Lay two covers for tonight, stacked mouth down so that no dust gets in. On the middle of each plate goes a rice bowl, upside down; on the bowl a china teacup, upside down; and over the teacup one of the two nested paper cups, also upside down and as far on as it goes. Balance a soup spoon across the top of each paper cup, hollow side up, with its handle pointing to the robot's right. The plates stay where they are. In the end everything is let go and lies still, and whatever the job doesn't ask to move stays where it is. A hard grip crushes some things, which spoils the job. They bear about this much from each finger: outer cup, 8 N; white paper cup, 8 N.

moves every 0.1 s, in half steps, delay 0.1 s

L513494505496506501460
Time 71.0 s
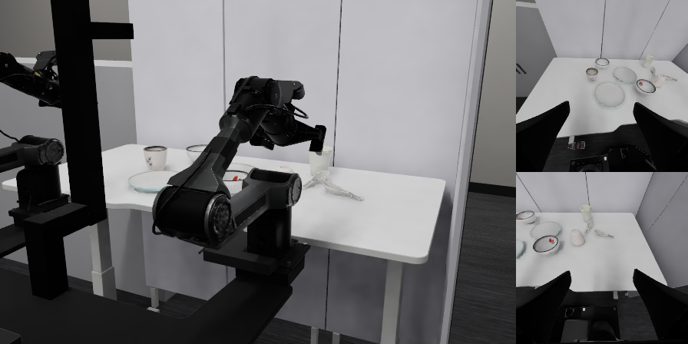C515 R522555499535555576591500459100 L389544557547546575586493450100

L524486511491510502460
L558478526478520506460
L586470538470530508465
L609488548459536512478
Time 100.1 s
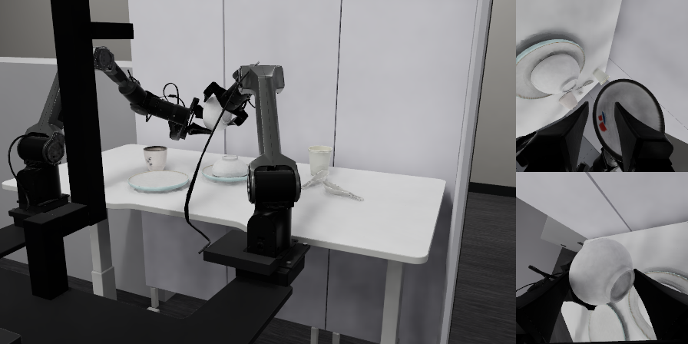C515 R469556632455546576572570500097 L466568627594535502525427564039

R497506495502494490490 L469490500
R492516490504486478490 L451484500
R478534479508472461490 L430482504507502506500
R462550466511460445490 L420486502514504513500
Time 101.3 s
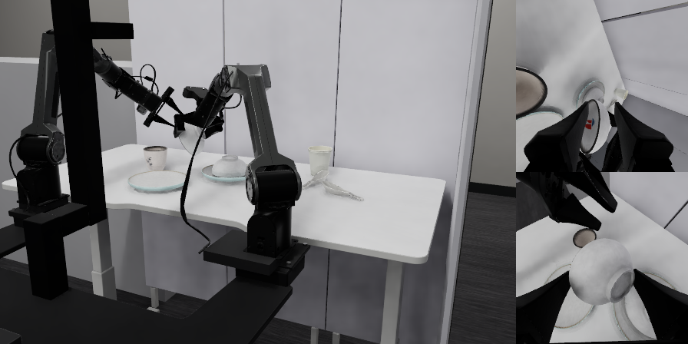C515 R447573614451568555579509560097 L437566633574564522560423522046

R452528437520436443490 L415522528557518562539
R457532440520436443490 L413524527554518564520
R463536441519436445490 L419528518550524563508
R467538442519436445490 L424532511548528563500
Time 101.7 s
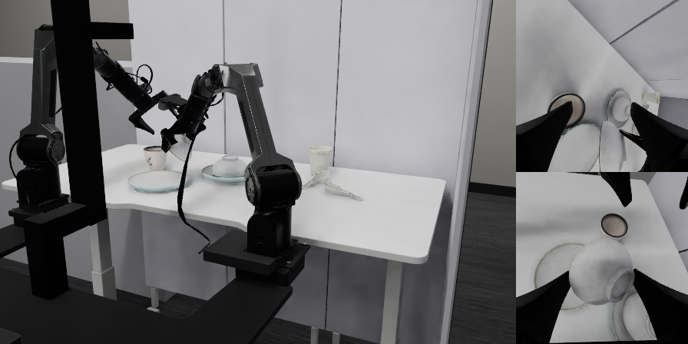C515 R438578604455577546552481583097 L424569636554576536583444493091

R470538445521434445490 L442536494543538562500
R473536450523434447490 L458540483539544561500
R476532456525434448490 L482542468530552555500
R479528463527434448490 L497542456522554551500
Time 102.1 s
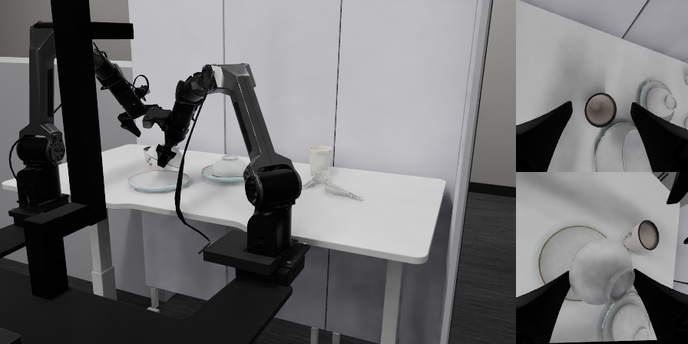C515 R432585595462584539511462592097 L415576634537582543591477466091

R483522474528438451490 L504532462517544538500
R486518481530440453490 L504522472512534529500
R490512490524454464490 L502510490509518516500
R495508497520464473490 L500502500507510507500
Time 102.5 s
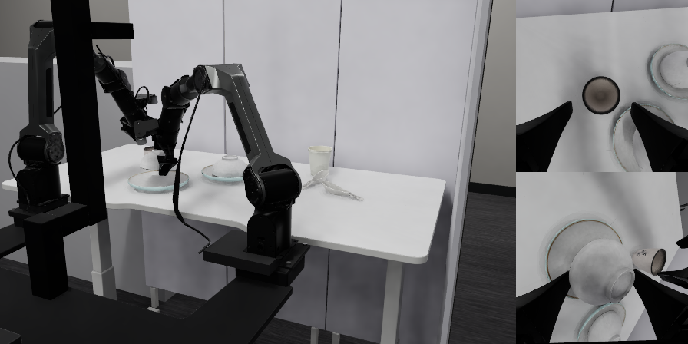C515 R429589590469587540469452582097 L415581627530587540583497444091

R500504500511480484490 L501498506505504503500
R502504500506490491490 L500498508506502501500
R502504500503496495490 L500496508
L500496508
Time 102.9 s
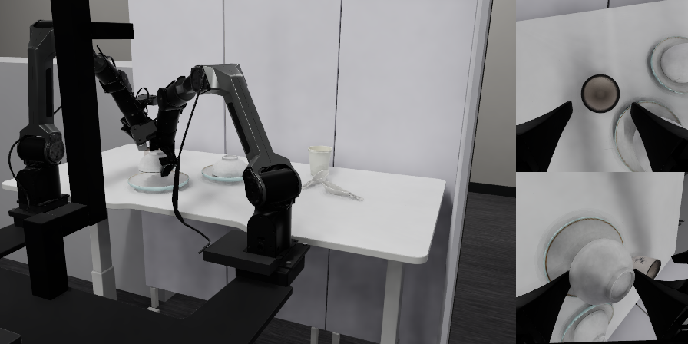C515 R428589590472586541457450575097 L414582626529587540581500441092

L501498506
L501498504
hold
hold
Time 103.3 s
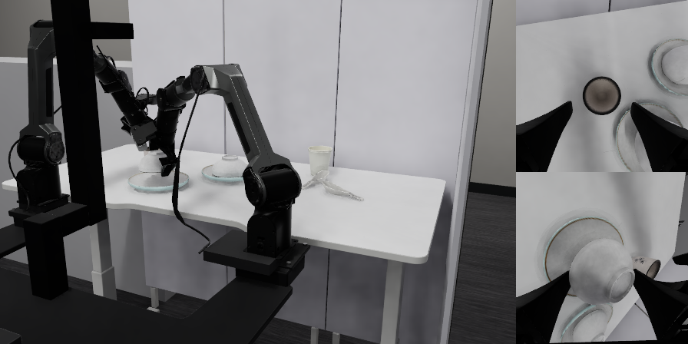C515 R428589590472586542456450574097 L415581627529586542581501442092

hold
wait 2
R500506500 L501508504
R500512498 L505514507
R500524498 L509530514
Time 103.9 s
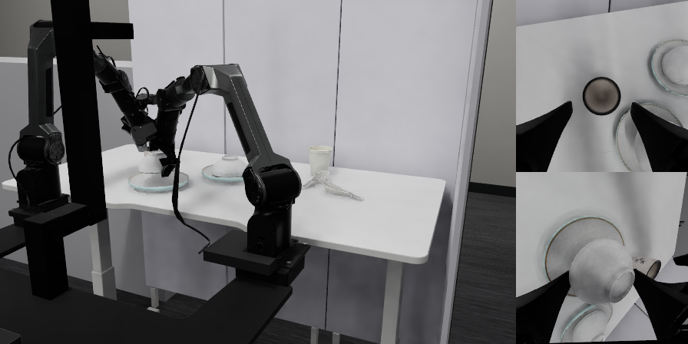C515 R428590590472586542455450574097 L415581627530586542581501441092

R500534498498498498490 L514546519
R500536500 L516548522
R500532500 L516542522
R500522500 L513528519
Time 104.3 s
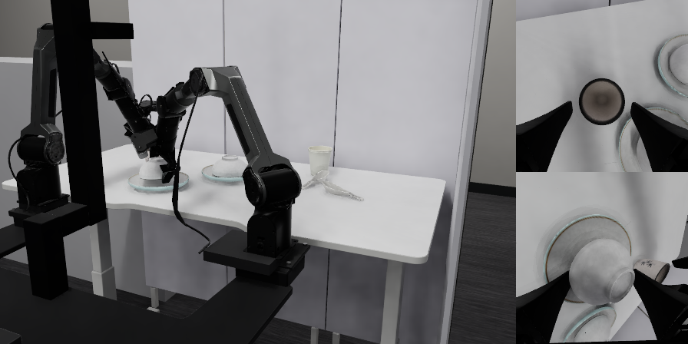C515 R429595589473587541454451574097 L416588630529586542581502441092

R498512502 L509520514
R498504502 L508510510
L505506505
L505504505
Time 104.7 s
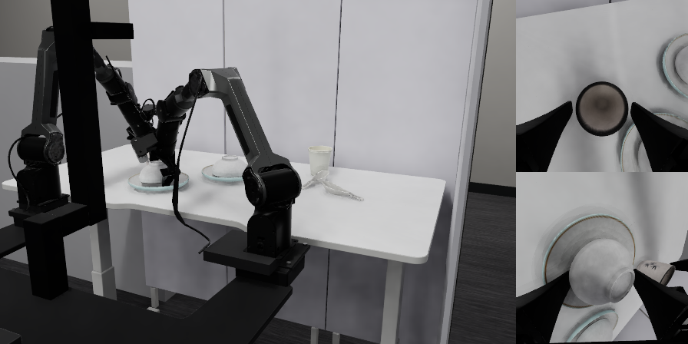C515 R428597589473587541454451574097 L417590631529586542581502441092

L503504505
L504504503
L504504503
R500502500500500500514 L504504503498498500467
L502502502498498500467
L500502500500498502479
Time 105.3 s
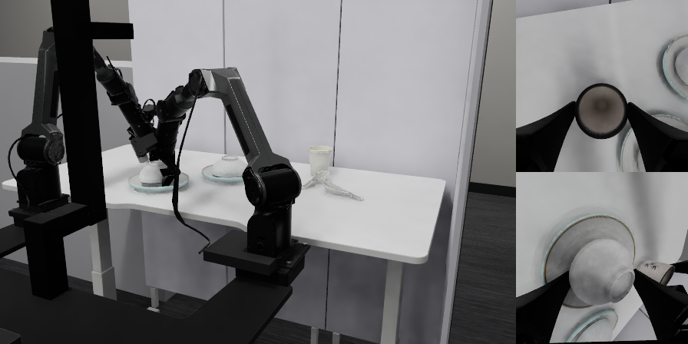C515 R428597590473587541454450574098 L418591632529586542581501441077

L498502500500500502484
L498502500500500502483
L498502500500500502483
R503496496 L498492498
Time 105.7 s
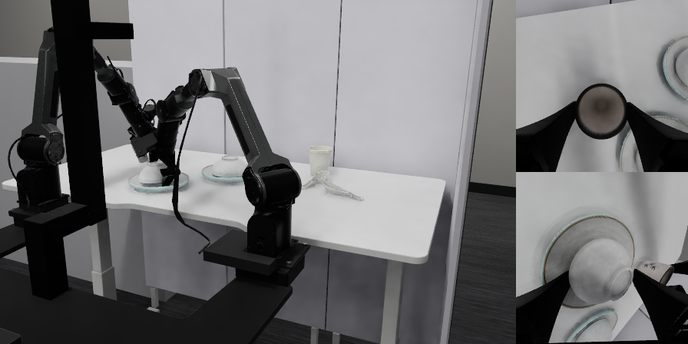C515 R428597590473587542454450574099 L418591632529586542581501442076

R506492493 L498482498
R511472484 L498468498
R518452473 L500456498
R523434468495506503500 L502456502
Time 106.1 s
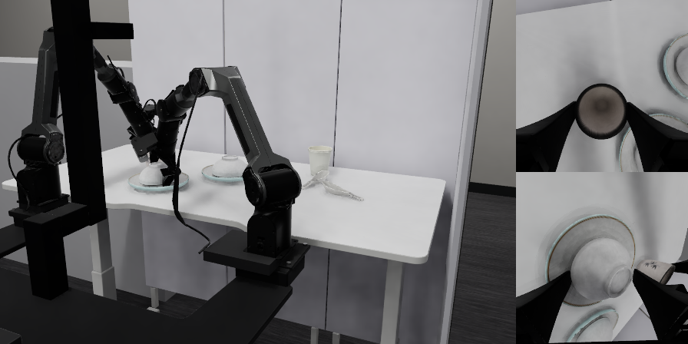C515 R429596588473587541454450574099 L418590631528587540581501442076

R526428462492512509500 L501462504
R526448464480528518500 L503472505503498495490
R525468468470546529500 L504476503502496492490
R523484478462560537500 L508472500493484482490
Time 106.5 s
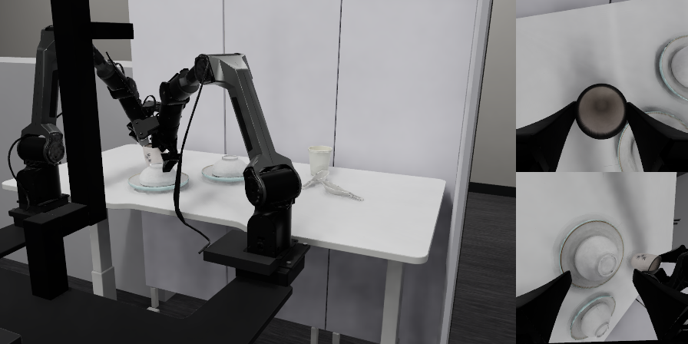C515 R431584585470586542462449577099 L418587631527588540581501442076

R522488482457566540500 L513468496485472474490
R519486486457568542500 L518462489473458462490
R518482489456568544500 L522460484466448454490
R517474495458568547485 L529460477459444451490
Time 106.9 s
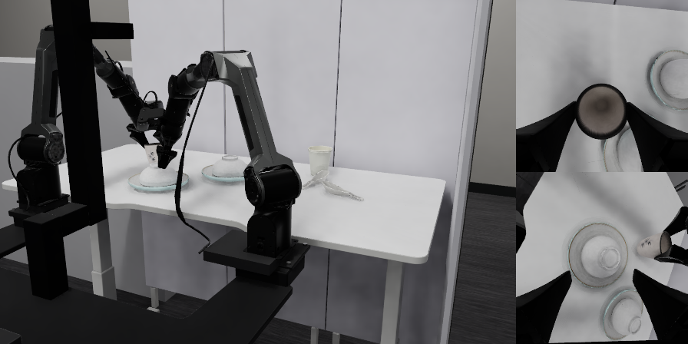C515 R433582583466587536502463593099 L420586628533588534588485455076

R516470499460568547485 L534460474457444449490
R516464503460568547492 L540458473453446448490
R515462505460568547500 L542456474453448448490
R517460506458566549500 L546454475451450447490
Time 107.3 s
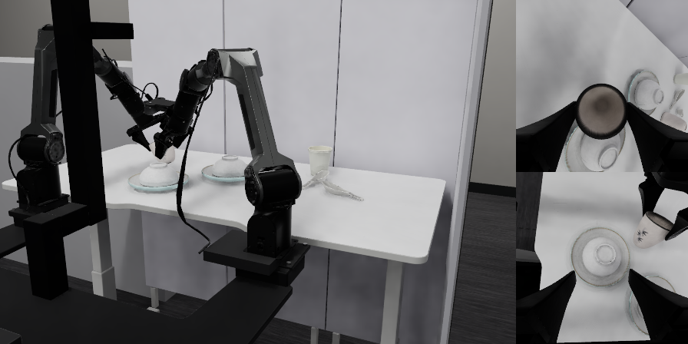C515 R436578585458584533543487589084 L426583624545586524589455491076

R517456507459566549500 L548450475450450447490
R518454510459564549500 L549444477448452447490
R520452512459564549500 L550442475446454446490
R526452513458564549500 L554434474444458446490
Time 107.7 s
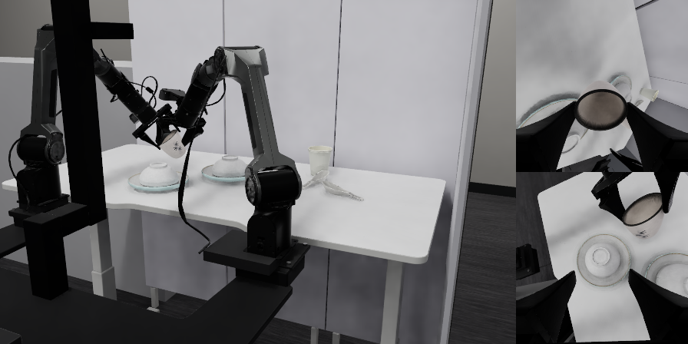C515 R439572587450579534572517567084 L433577620561577516572437530076

R527452516458564549500 L556430475444462446490
R533448519459562551500 L556422475444466444490
R536446522459562551500 L554416474446470444490
R542446525461562551500 L545426479459478453490
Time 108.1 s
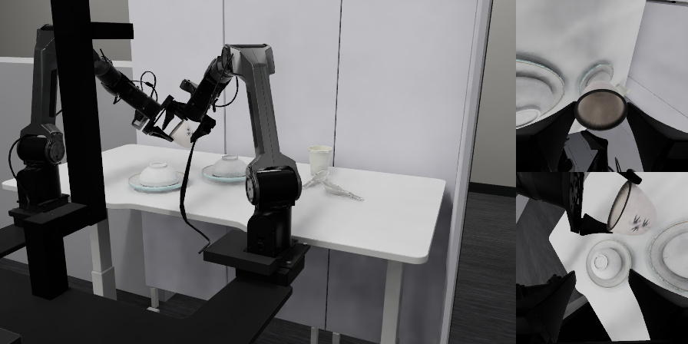C515 R444566592443573537582548531084 L442568617577562510543436563076

R545446528461560553500 L534434482469486461490
R549448530463560554500 L521452488485494474490
R551450531463558554500 L510464490493498484490
R551454531462558556500 L506472493498500491490
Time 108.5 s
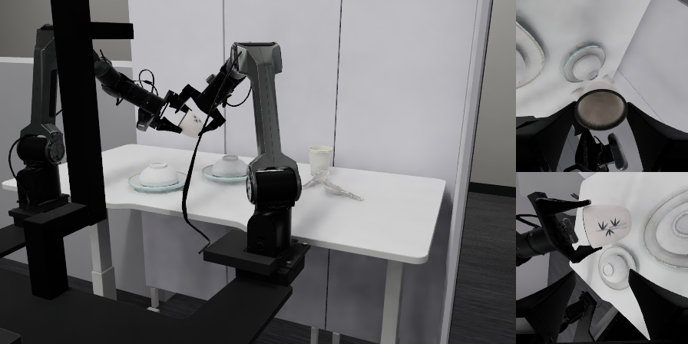C515 R452559598439565545570571491084 L446562617586551509527442577076

R549458532462558556500 L504476493498500491490
R545466531460556557500 L504476493500500492490
R541474531458556557500 L504476493502502492490
R531484529456554556500 L504480493501502494490
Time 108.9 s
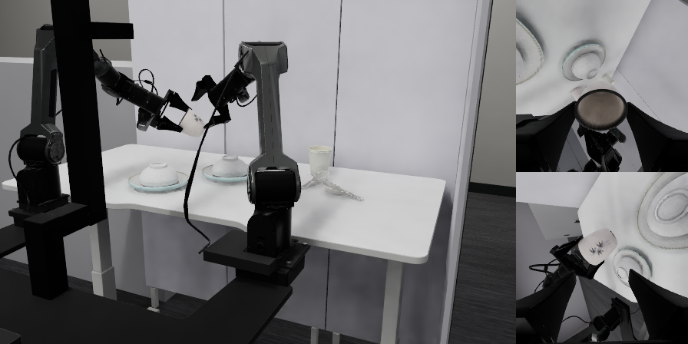C515 R460554603437558552538581456084 L446561616586550509525442578076

R523496527454552558500 L503488496
R512508523452546556500 L500494498
R504518519450542555500
R502520513459532543500
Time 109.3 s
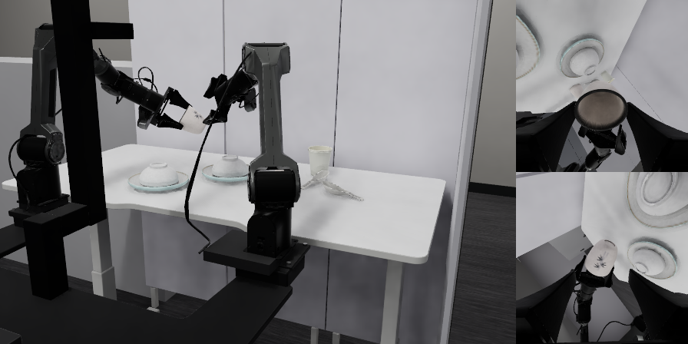C515 R463553607437553557499573432084 L447559615588548508525441577076

R498516510469524532500
R501508506482514521500
R502504502489508512500
R500502500494504507500
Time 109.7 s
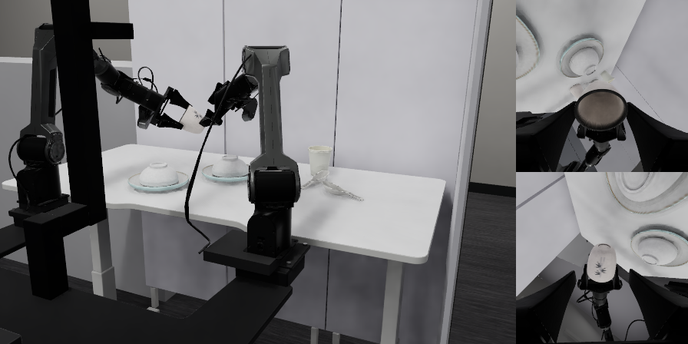C515 R463555609437552558480561423084 L447559615588548508525441577076

R502502498497502505500
hold
hold
R500502498
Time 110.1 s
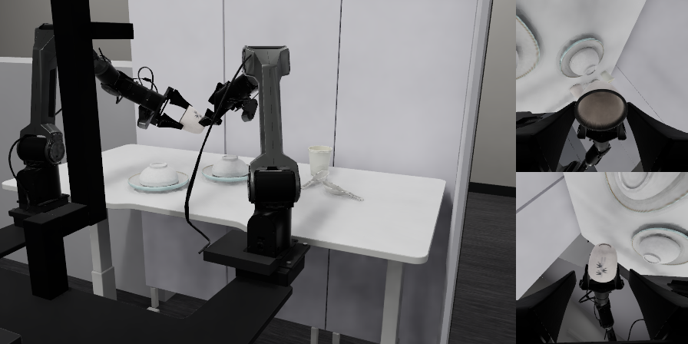C515 R463555609437551558477559423084 L447559615588548508525441577076

hold
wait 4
R498508502501496504500
R497512504502494511500
R491520513504488519500
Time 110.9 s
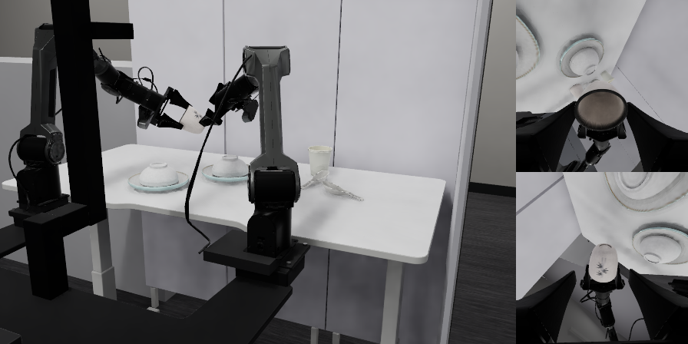C515 R463556609436550558476559423084 L447559615588548508525441577076

R488526520507484526500
R476526526507486524500
R467518532509488518500
R463506529508494510500
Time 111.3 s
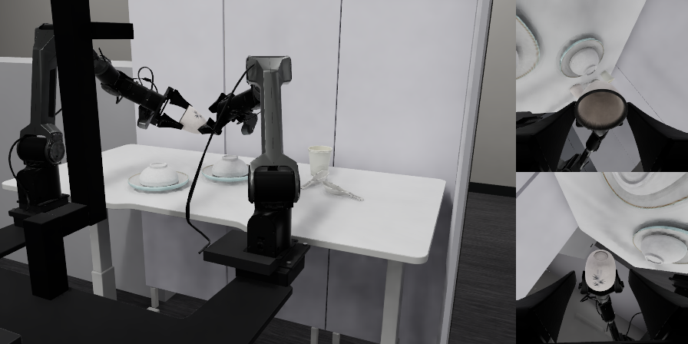C515 R462562613427541554474556422084 L447559615588548508525441577076

R460500525505496505500
R466496516
R473494511
R484492507
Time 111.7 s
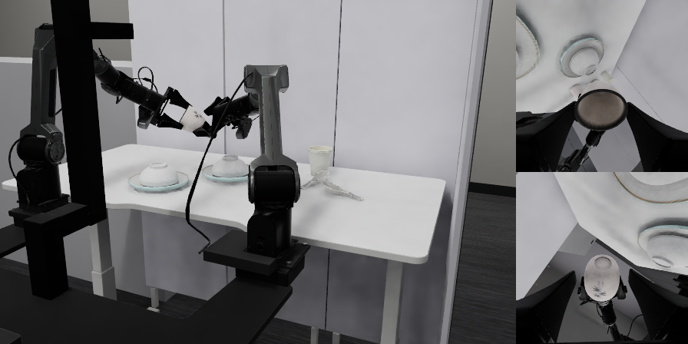C515 R457564616424538553474557422084 L447559615588548508525441577076

R493492507
R496492507
R497492505
R497494505502500498461
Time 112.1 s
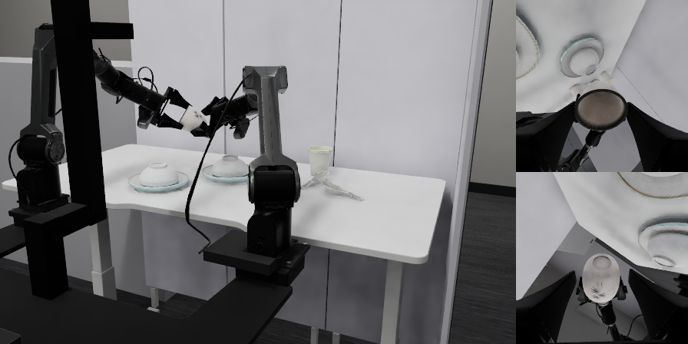C515 R456564616424537553474557422084 L447559615588548508525441577076

R497494504502500498461
R496496501502500498475
R498498502502500498487
R500498500500500500487
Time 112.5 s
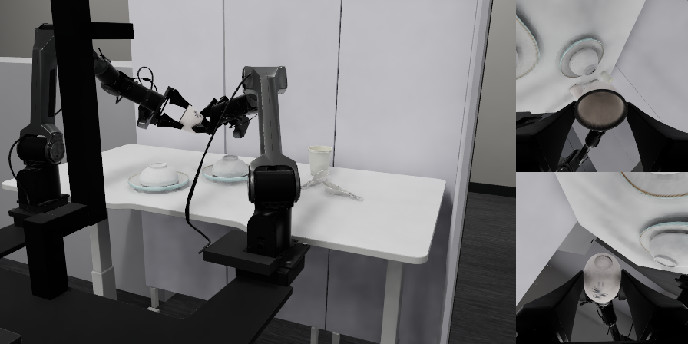C515 R455564617424537553473557422059 L447559616588547508524441577076

R500498500500500500487
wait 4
L500500500500500500524
L500500500500500500524
L500500500500500500517
R498496498
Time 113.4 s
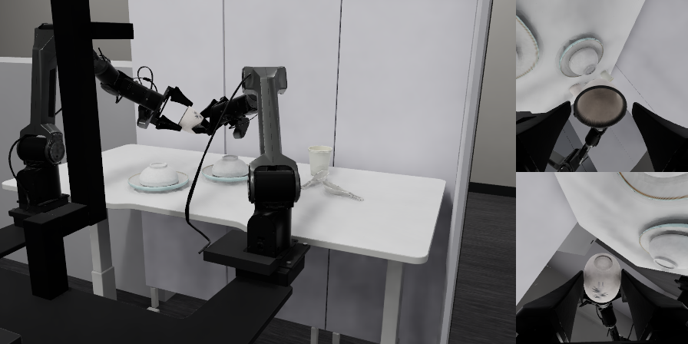C515 R455564617424538553474557422059 L447558615588547508525441577097

R498494498
R498494498
R498494498
R498496498 L496500501
R498494498502498500490 L490498500
R489492494508494491490 L470488498
R480490490516490481490 L452478494
R465488483528480465490 L429476488505502507500
